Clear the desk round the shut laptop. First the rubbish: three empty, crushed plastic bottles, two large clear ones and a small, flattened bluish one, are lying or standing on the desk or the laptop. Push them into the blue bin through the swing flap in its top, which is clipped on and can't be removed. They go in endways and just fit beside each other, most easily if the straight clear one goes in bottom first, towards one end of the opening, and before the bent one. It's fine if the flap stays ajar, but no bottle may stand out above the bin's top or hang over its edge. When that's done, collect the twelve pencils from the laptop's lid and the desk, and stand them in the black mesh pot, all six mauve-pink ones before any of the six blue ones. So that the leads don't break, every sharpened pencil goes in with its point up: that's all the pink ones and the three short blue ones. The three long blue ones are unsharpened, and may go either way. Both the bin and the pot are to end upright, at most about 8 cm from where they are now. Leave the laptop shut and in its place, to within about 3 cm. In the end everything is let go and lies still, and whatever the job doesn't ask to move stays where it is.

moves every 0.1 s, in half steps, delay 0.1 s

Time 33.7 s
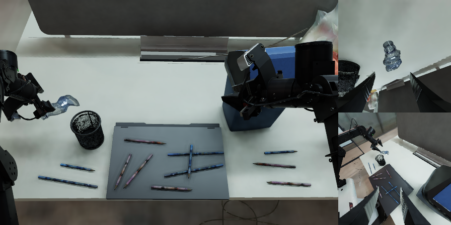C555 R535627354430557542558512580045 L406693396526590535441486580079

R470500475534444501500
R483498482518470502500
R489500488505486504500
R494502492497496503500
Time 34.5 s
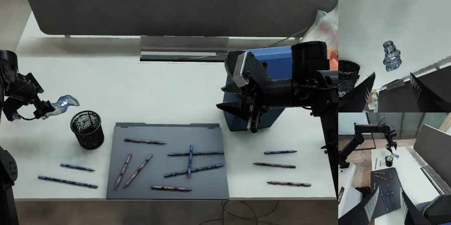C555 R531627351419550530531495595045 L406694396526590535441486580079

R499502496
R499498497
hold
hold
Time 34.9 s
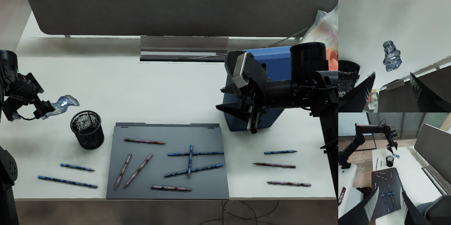C555 R531628351419550529531496595045 L406694396526590535441486580079

hold
L503520505
L507540511
L511554516
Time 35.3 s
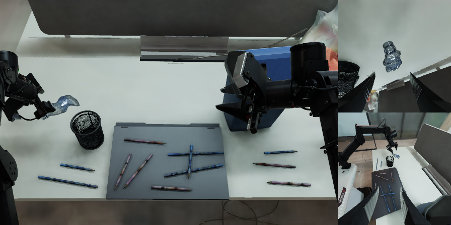C555 R531628351419550529531496595045 L406696397526590535441486580079

L513558519
L509552518
L506544515
L501524511
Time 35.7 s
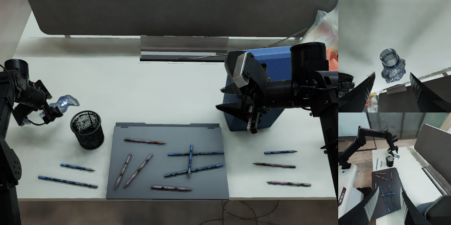C555 R531628351419550529531496595045 L409706399526590534441487580079

L498510506
L495502503
L495498503
L496500501
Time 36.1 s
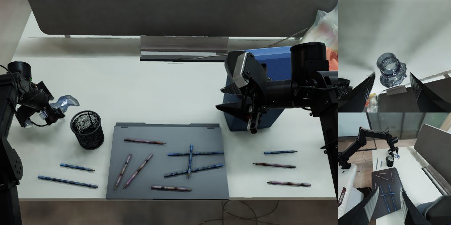C555 R531628351419550529531496595045 L409708400526590535441486580079

L496500501
hold
hold
hold
hold
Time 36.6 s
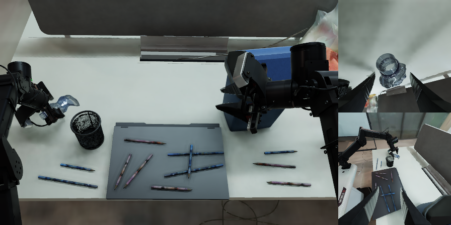C555 R531628351419550529531496595045 L409708400526590535441486580079

L500498500502500501460
L500498500502500501460
L500494500502500501460
L499492502502500501460
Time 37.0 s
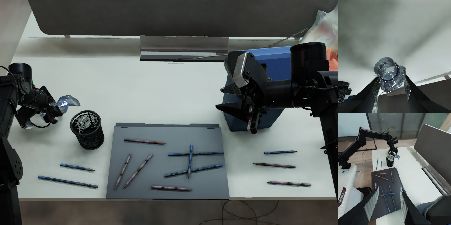C555 R531628351419550529531496595045 L409709400526590535441486580049

L499494502502500501460
L500498500500500500460
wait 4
L496466494
L493434489
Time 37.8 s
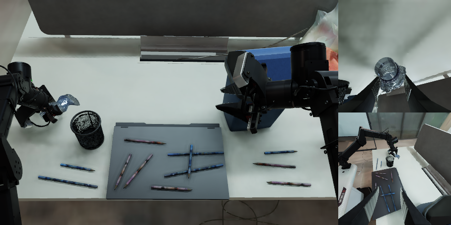C555 R531628351419550529531496595045 L409708400525590535441486580049

L521410488509524503490
L550402489516548508490
L582416494525574513490
L609436497531588515490
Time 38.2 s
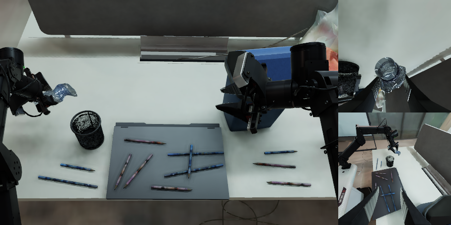C555 R531628351419550529531496595045 L412690399528588539456476586049

L616458493534594518490
L610460493538592519490
L604460485542590519490
L604456478547590518490
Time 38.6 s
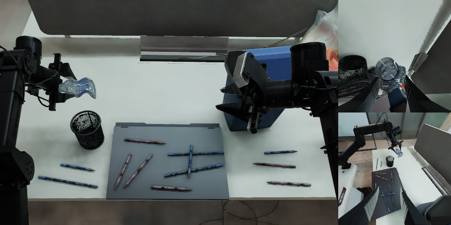C555 R531628351419550529531496595045 L432679398541583538510454588049

L605462470551590517490
L604458466556590515490
L602458461561588514490
L601462458561586512490
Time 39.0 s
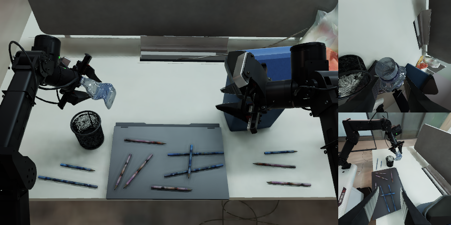C555 R531628351419550529531496595045 L451672391554576536556436552049

L601464456563586513490
L603466457564584511490
L604466455565584507490
L603464452568582506490
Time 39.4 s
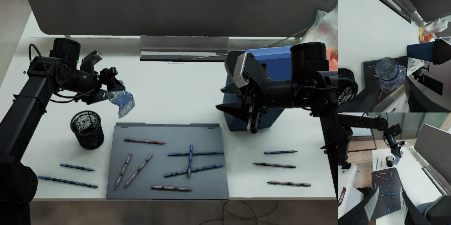C555 R531628351419550529531496595045 L469666383566569531574433492049

L601464452568580504490
L601462452571580503490
L601464450572580499490
L600464449573578497490
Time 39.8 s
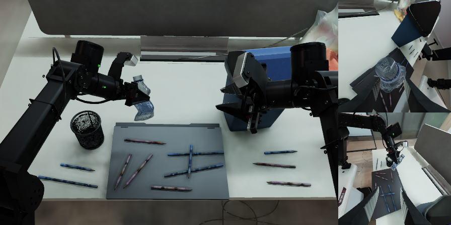C555 R531628351419550529531496595045 L489660373578559519552454428049

L601460450575576491490
L601460450575574490490
L599468451574572487490
L597474450572570486490
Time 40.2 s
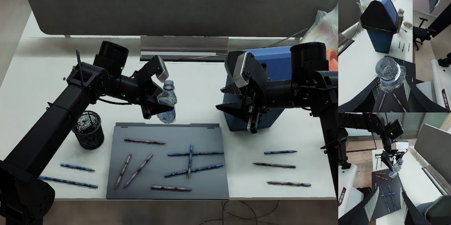C555 R531628351419550529531496595045 L506652366586551508516488402049

L579482461560556486490
L561488468544544488490
L533496484523526493490
L513504494509512497490
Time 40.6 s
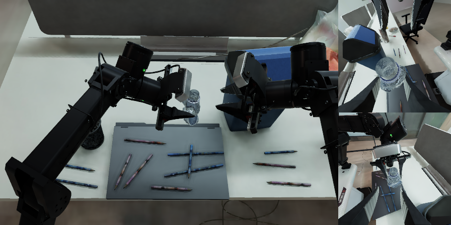C555 R531628351419550529531496595045 L520646359590544496484525404049

L503510497
L504508499
L504502499
L504500499
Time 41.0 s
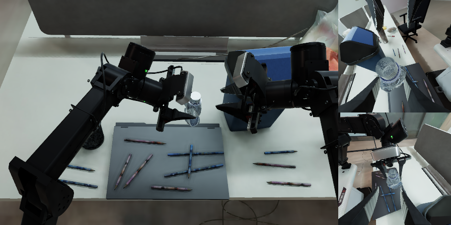C555 R531628351419550529531496595045 L520648359589544495483525405049

L504502499
L503502499
L503504499
L502504501
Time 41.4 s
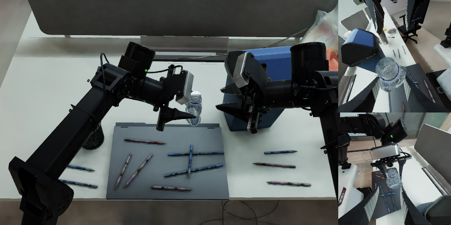C555 R531628351419550529531496595045 L520647359590543495482525405049

L502504501
hold
hold
hold
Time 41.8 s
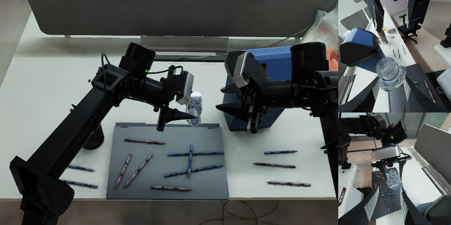C555 R531628351419550529531496595045 L520648359590543494482525405049

R480510508501502498500
R460518518501506496500
R447526526504508495500
R447528533504512495500
R453526533505514497500
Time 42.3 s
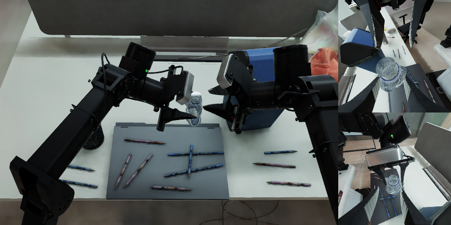C555 R522632353420552531534495594045 L520648359590543494482525405049

R458522530506514500500
R478510522504510501500
R495500515504506499500
R503500509
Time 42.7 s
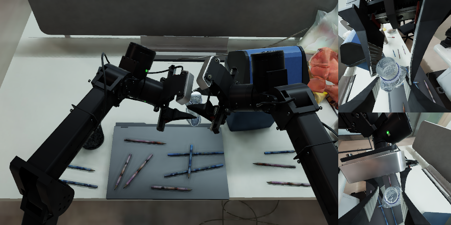C555 R516635356421551535537494593045 L520648359590543494482525405048

R504500508
R502500507
R502500507
R503500505
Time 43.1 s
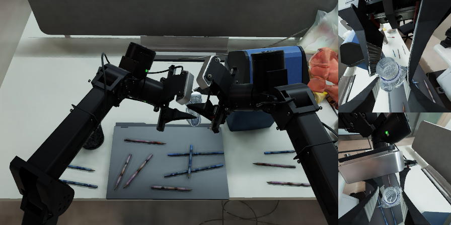C555 R516635356422551536538494592045 L520648359590543494482525405048

hold
hold
hold
R499500502500500500460
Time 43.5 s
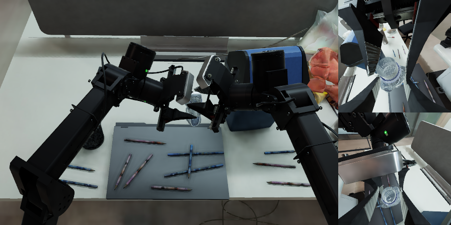C555 R516635357422551537539493592045 L520648359590543494482525405048

R500500500500500500460
R500500500500500500468
R498502499499500502483
R498502499499500502483
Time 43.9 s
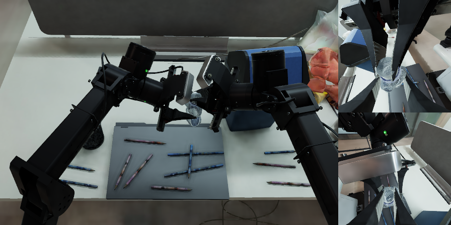C555 R516635357423551537539492592018 L520648359590543494482525405048

R498500499497500501483
hold
hold
hold
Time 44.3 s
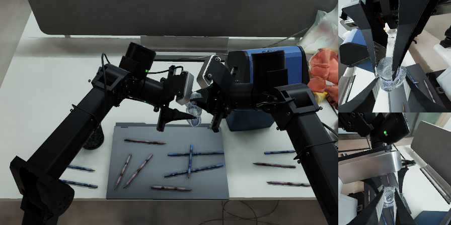C555 R516635357423551537539492592018 L520648359590543494481525405048

hold
L499500502500500500529
L499500502500500500529
L500502500500500500524
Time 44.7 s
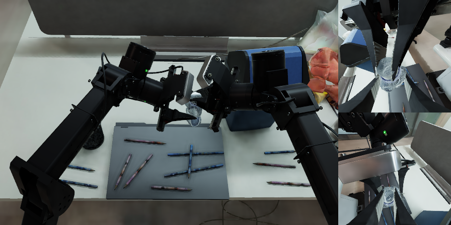C555 R516635357422551537540494592018 L520647359590543494482526405070

L498504499499500502506
hold
hold
hold
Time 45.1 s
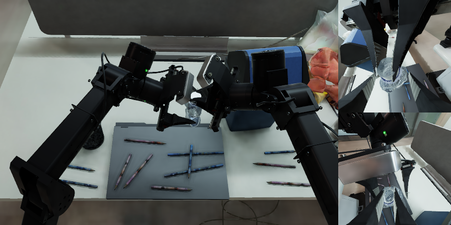C555 R516635357422551537539494592018 L520647359590543494482525405075

hold
hold
R525486489 L472488503
R549472481503502499490 L442474504
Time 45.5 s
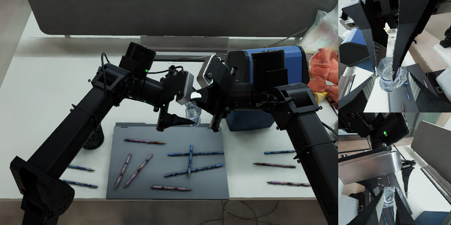C555 R517635357422551536539494592018 L520647358590544493481525405075

R581450491498524499490 L430502500495486526500
R595430505493546502490 L427534498493470552500
R606428525489570507490 L446570492495464577500
R608436537487582514490 L461592489496464585500
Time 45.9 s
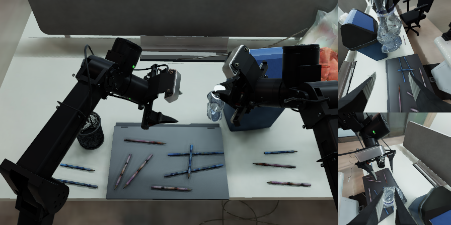C555 R531625357430552549555495583018 L508651360578562503488520403075

R611444546490588524490 L463610492503464590500
R614444551497590528490 L458620494508464594500
R616452550502590537490 L456608500520470591500
R616460550507588541490 L458602500527476589500
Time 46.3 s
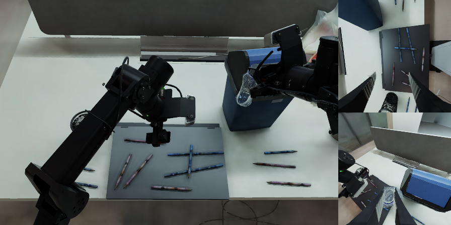C555 R554615366462547580592511537018 L501672358524595520496521402075

R612466549516582546490 L463578502527482570500
R609468545522578548490 L471556505526488553500
R588470534522562541490 L482522509519492525500
R569472526521546532490 L488502511511494510500
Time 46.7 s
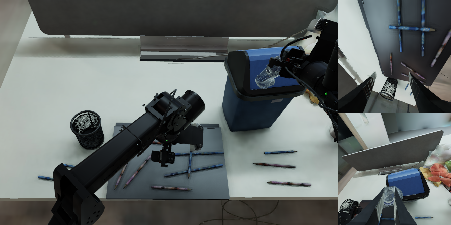C555 R572612374494535594594534494018 L498685356487594533491532406075

R539478511515526518490 L495492509506496502500
R520484505510514508490 L494490506
R506488500506506502490 L492496504
R505488497506504502490 L494500500
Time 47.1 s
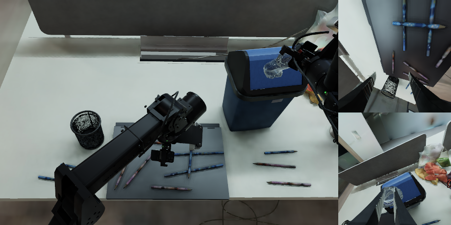C555 R576611376501530595590541487018 L497683358487593535493534406075

R505488497504504501490 L496500499
R505488497
R504490499
R503492499
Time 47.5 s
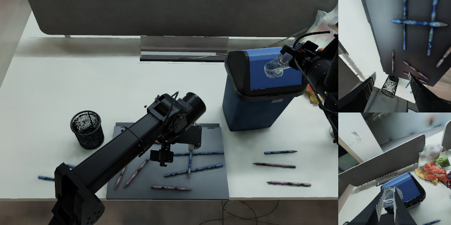C555 R577610376502530595590541486018 L496684358486593535493534406075

R503494499
hold
hold
hold
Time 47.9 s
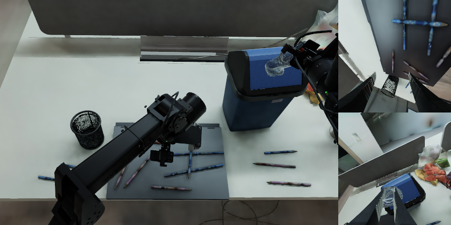C555 R577609376502529596590542486018 L496684358486593535493534406075

hold
R497516508503500499490
R495534515505502497490
R494548519
R491548520
R491544520501500498490
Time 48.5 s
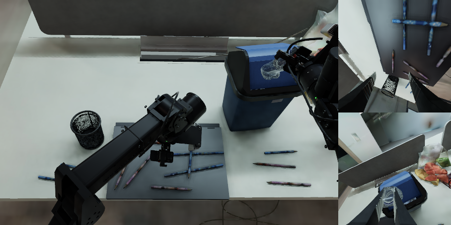C555 R576617378503527596590541486018 L496684358486593535493534406075

R490548522498500499490
R488562528488498498490
R487570532480498497490
R487574532470496494490
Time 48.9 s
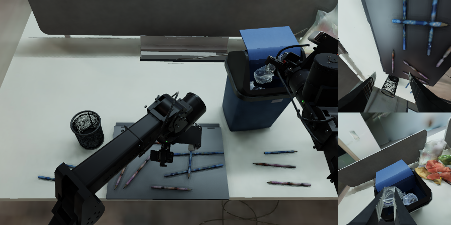C555 R574626383503532595590540484018 L496684358486593535493534406075

R488572530464496494490
R488576523458494492490
R487584514454494493490
R488582504460494493490
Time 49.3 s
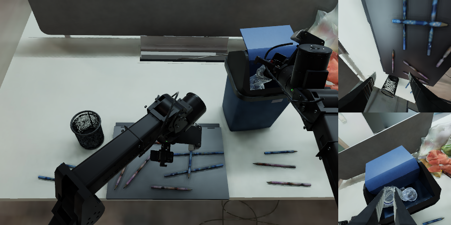C555 R571636388501548588592534480018 L496684358486593535493534406075

R491576497470496494490
R496550494482496496490
R499526496491498497490
R499524496492498499490
